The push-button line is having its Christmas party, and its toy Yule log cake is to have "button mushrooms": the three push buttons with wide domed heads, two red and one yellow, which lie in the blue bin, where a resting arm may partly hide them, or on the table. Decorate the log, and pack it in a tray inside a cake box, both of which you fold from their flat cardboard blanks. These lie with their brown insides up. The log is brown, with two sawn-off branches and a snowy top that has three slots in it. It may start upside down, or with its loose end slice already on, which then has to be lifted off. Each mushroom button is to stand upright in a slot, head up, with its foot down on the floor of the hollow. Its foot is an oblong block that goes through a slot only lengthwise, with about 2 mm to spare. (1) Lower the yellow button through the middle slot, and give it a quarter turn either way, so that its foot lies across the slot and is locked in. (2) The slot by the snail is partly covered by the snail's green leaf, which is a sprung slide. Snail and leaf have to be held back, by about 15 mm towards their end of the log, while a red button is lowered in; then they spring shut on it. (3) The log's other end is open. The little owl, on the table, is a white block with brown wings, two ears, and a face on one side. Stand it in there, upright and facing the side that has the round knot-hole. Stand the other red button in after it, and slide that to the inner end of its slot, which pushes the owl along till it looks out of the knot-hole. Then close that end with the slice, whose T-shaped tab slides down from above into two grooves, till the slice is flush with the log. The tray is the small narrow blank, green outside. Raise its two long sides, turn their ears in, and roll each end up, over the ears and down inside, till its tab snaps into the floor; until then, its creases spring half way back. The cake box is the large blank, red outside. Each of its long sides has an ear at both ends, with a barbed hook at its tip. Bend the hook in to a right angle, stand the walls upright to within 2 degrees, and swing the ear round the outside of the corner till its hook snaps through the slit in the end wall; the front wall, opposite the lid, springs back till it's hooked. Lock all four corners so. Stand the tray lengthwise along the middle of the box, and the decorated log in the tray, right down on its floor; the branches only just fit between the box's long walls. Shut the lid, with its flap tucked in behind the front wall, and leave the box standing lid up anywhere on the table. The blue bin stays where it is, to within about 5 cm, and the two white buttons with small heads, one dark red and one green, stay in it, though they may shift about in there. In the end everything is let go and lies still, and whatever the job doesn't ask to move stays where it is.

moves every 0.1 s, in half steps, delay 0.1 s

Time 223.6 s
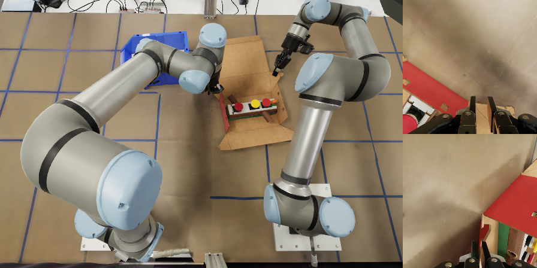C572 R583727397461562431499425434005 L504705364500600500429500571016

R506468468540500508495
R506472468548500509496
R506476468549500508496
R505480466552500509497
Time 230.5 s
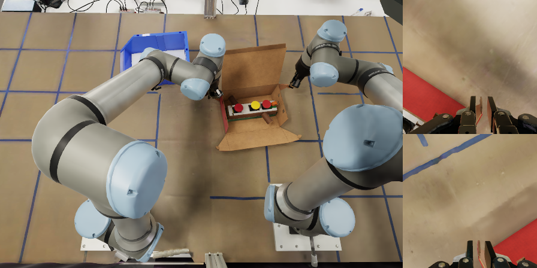C572 R596717378500600500455500411016 L504717364500600500431500572016

R501532497 L499534498
R501522497 L499524498
R501514497 L499516498
R501508497500502500484 L499510498500500500484
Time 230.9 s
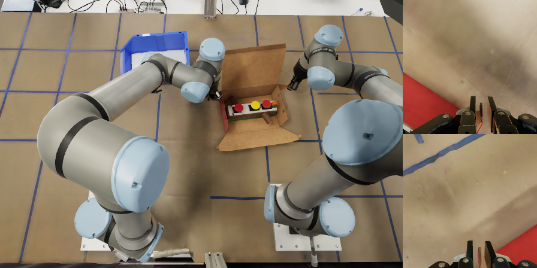C572 R596721378500600500455500411016 L504720364500600500431500572016

R501504497500502500484 L499506498500500500484
R501502497500502500484 L499504498500500500484
hold
L500500500500500500492
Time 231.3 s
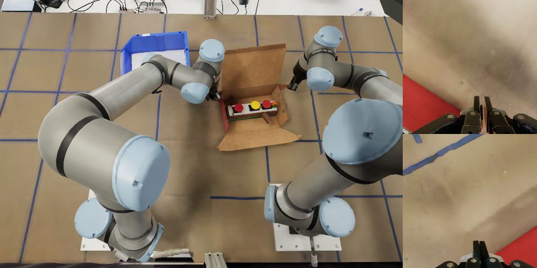C572 R596721377500600500454500411003 L504721364500600501431500572003

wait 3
R500500496497506499497 L501500497498494501497
R499500494497512499497 L503500496498486501497
R499500489497532499497 L506500490498466501497
R496500484497550499497 L509500486498450501497
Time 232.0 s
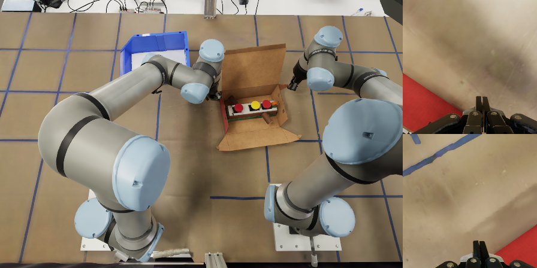C572 R596721377500600500451500413003 L504721364500600500428500570003

R494500480500568500497 L512500485500432500497
R492500477500580500497 L515500481500420500497
R490500476500588500497 L518500479500412500497
R488500477500592500497 L519500481500406500497
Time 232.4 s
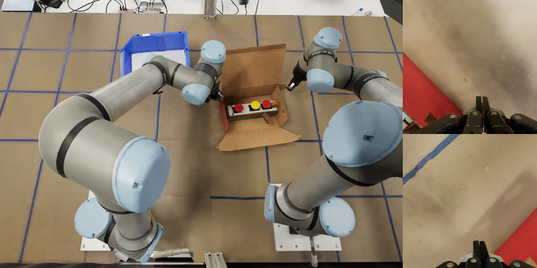C572 R596721375500600500428500430003 L506721362500600501411500547003

R486500478500594500497 L522500482499404498497
R484500479498594501497 L523500483499404498497
R483500480498594501497 L524500485499404498497
R482500483498594501497 L525500487499404498497
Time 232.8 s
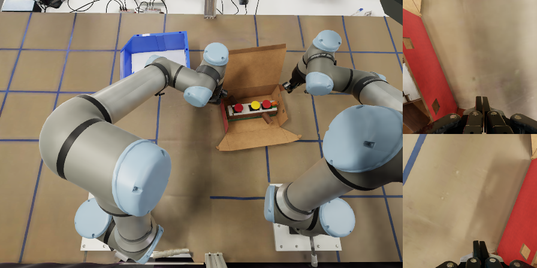C572 R594721373500600500407500463003 L508721360500600500400500508003

R480500483497594499497 L526500489500404500497
R480500483499596498497 L525500491500404500497
R479500486499596498497 L524500494500404500497
R477500487500596500497 L525500496500404500497
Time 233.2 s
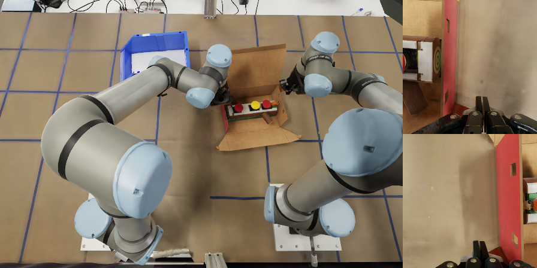C572 R592721371500600500400500502003 L510721359500600500405500469003

R478500489500592500497 L523500497499406498497
R479500491500586500497 L521500498499410498497
R481500494498576501497 L520500499499422498497
R482500496498566501497 L518500500499432498497
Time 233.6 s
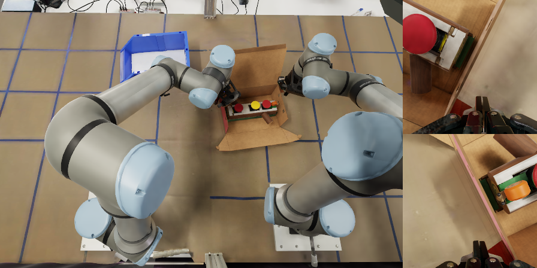C572 R590721370500600500408500539003 L513721359500600500424500435003

R485500497498550501497 L513500500500448500497
R487500498500536500497 L512500501500462500497
R490500498500522500497 L509500500500476500497
R492500498500512500497 L505500502500486500497
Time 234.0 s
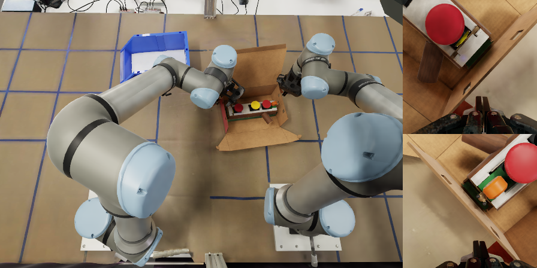C572 R589721370500600500418500557003 L514721359500600500439500421003

R495500498500506500514 L504498500500492500514
R495500498501502502509 L503498501500496500509
R495500498501500502509 L503498501500498500509
R495500498499500503509 L503498501500500500509
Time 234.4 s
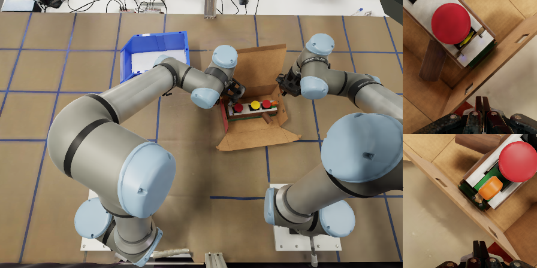C572 R589722369500600500420500560015 L514721359500600500441500419008

R498488501 L503488501
R498478501 L503480501
R499458503500496500500 L503460501500504500500
R500440504502492499500 L502440504500508500500
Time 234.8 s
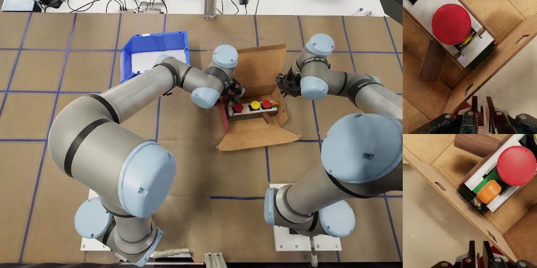C572 R588721369499600499420500560012 L514720359500600500441500419012

R497444506502464499507 L504442507500536500507
R493454508502438499507 L505452509500562500507
R490466510500414500514 L507466512500584500513
R488476511500400500513 L507476514500600500513
